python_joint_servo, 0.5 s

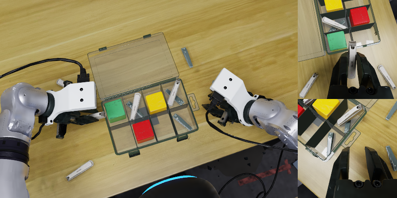R joints -22 -69 0 -28 65 61 13, 281 -158 69, 53 45 -72, 64 -77 -1, 23. L joints -101 59 -96 32 -58 -5 -79, 309 94 108, -15 -62 -77, -98 22 1, 13. Camera 85 38 918, 27 -8 -96, -27 -96 0
right.servo_j([-0.386, -1.197, 0.001, -0.493, 1.130, 1.056, 0.232])
right.gripper.move(0.023)
left.servo_j([-1.771, 1.031, -1.673, 0.563, -1.006, -0.092, -1.379])
left.gripper.move(0.013)

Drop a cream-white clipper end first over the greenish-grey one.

right.servo_j([-0.372, -1.294, 0.057, -0.306, 0.940, 0.854, 0.549])
right.gripper.move(0.030)
left.servo_j([-1.836, 1.197, -1.709, -0.044, -1.334, 0.233, -0.699])
left.gripper.move(0.000)
